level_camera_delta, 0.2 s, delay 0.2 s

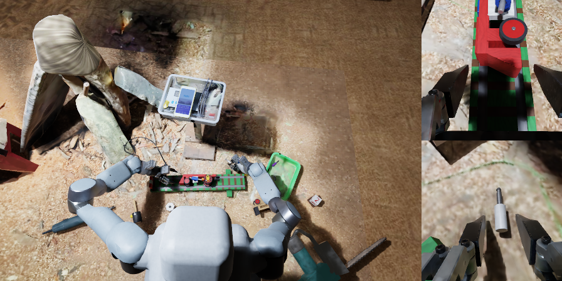R 130 1564 516, -46 78 43, 67 -1 74, 33. L -209 1435 377, 71 70 -5, 2 -9 -100, 67. Camera 1568, 0 92 40, 100 0 0

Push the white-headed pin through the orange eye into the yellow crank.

R500501502500500500467 L500500500500500500501
